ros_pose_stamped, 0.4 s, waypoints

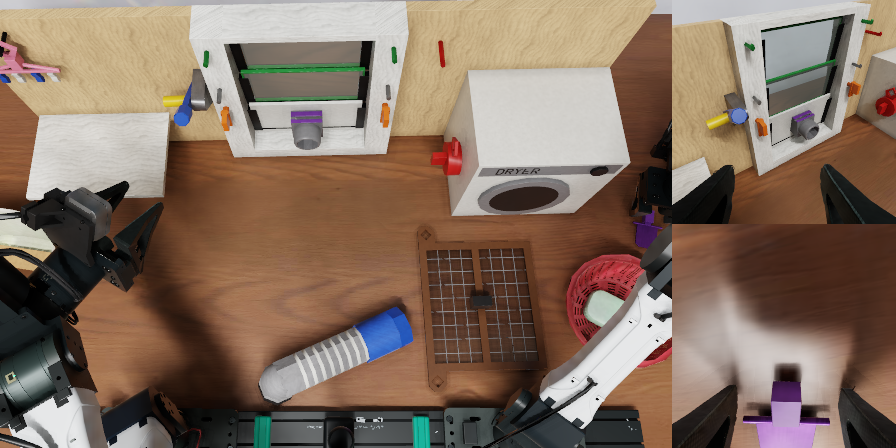R 347 -525 16, -6 1 -100, -23 -97 0, 53. L 256 237 302, 84 -50 -20, -51 -86 -1, 47. Camera 13 8 914, 33 0 -94, 0 -100 0
right_pose: {position: {x: 0.3469, y: -0.5251, z: 0.0160}, orientation: {x: -0.993, y: 0.113, z: 0.029, w: 0.002}}
right_gripper: {position: 0.0533}
left_pose: {position: {x: 0.2559, y: 0.2366, z: 0.3016}, orientation: {x: 0.746, y: -0.208, z: 0.611, w: 0.165}}
left_gripper: {position: 0.0468}

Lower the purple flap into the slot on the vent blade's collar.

right_gripper: {position: 0.0000}
left_pose: {position: {x: 0.2558, y: 0.2365, z: 0.3018}, orientation: {x: 0.746, y: -0.208, z: 0.611, w: 0.165}}
left_gripper: {position: 0.0477}
